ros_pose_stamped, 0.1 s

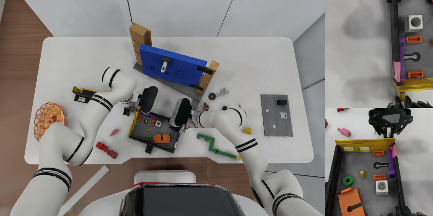R 315 -32 24, 17 47 -87, 94 -34 -1, 8. L 371 140 21, 1 2 -100, -94 34 0, 9. Camera 147 19 872, 25 -1 -97, -2 -100 1
right_pose: {position: {x: 0.3152, y: -0.0319, z: 0.0245}, orientation: {x: -0.792, y: -0.553, z: -0.210, w: 0.151}}
right_gripper: {position: 0.0080}
left_pose: {position: {x: 0.3706, y: 0.1400, z: 0.0212}, orientation: {x: -0.574, y: 0.819, z: 0.008, w: 0.011}}
left_gripper: {position: 0.0091}

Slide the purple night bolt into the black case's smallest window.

right_pose: {position: {x: 0.3152, y: -0.0319, z: 0.0244}, orientation: {x: -0.792, y: -0.553, z: -0.210, w: 0.151}}
right_gripper: {position: 0.0000}
left_pose: {position: {x: 0.3684, y: 0.1349, z: 0.0211}, orientation: {x: -0.573, y: 0.820, z: 0.007, w: 0.011}}
left_gripper: {position: 0.0000}
